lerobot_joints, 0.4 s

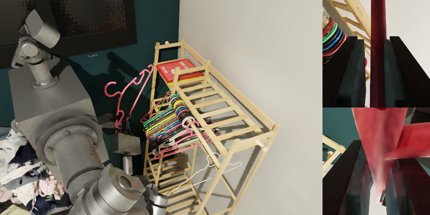R joints 125 -93 -30 54 -107 -71 -149, 248 90 229, 41 83 39, -69 0 72, 7. L joints -50 -97 134 -97 16 -45 -37, 276 114 260, 77 -48 42, -60 -32 74, 8. Camera 20 -580 955, 41 62 -67, 83 -55 0
{"right_j1.pos": 125.4, "right_j2.pos": -93.3, "right_j3.pos": -30.4, "right_j4.pos": 54.1, "right_j5.pos": -107.4, "right_j6.pos": -70.5, "right_j7.pos": -149.4, "right_grip.pos": 9, "left_j1.pos": -50.1, "left_j2.pos": -96.7, "left_j3.pos": 133.6, "left_j4.pos": -96.5, "left_j5.pos": 15.7, "left_j6.pos": -44.9, "left_j7.pos": -36.9, "left_grip.pos": 10}

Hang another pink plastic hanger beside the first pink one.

{"right_j1.pos": 125.4, "right_j2.pos": -93.3, "right_j3.pos": -30.4, "right_j4.pos": 54.1, "right_j5.pos": -107.4, "right_j6.pos": -70.5, "right_j7.pos": -149.4, "right_grip.pos": 0, "left_j1.pos": -50.1, "left_j2.pos": -96.7, "left_j3.pos": 133.6, "left_j4.pos": -96.5, "left_j5.pos": 15.7, "left_j6.pos": -44.9, "left_j7.pos": -36.9, "left_grip.pos": 51}
